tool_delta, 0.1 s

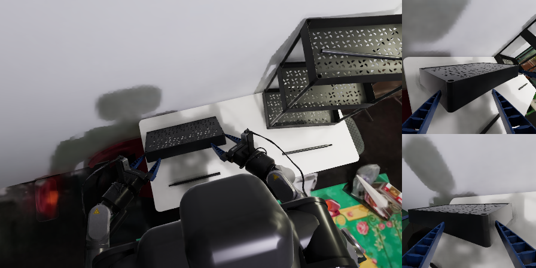R 79 987 214, -72 39 57, 69 48 54, 84. L -200 990 141, 48 36 80, 81 -53 -25, 84. Camera 1160, 0 97 24, 100 0 0

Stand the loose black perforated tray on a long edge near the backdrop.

R503498503501498502498 L505504504499497497498
